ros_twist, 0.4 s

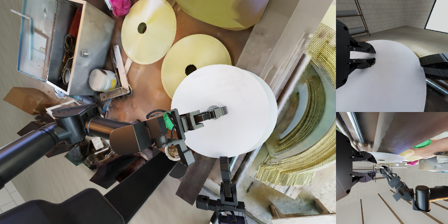R 269 -220 155, 76 65 -2, 1 1 100, 27. L 410 -118 158, 54 -48 -69, -52 46 -72, 15. Camera 468 -117 707, -30 28 -91, 48 -79 -40

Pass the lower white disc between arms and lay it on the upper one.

right_twist: {linear: {x: 0.006, y: 0.007, z: -0.001}, angular: {x: 0.00, y: 0.00, z: 0.00}}
right_gripper: {position: 0.028}
left_twist: {linear: {x: 0.000, y: 0.000, z: 0.000}, angular: {x: 0.00, y: 0.00, z: 0.00}}
left_gripper: {position: 0.000}
